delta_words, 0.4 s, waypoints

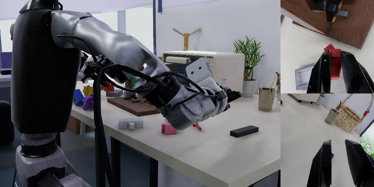R 200 129 661, 54 4 84, 72 -55 -43, 19. L -130 166 1092, 77 64 -3, -46 51 -73, 14. Camera 236, 0 19 98, 100 0 0

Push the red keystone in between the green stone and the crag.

R right 0 tipaway 0 close 1 L right 5 up 2 near 6 tipaway 13 cw 14 tipleft 5 close 14
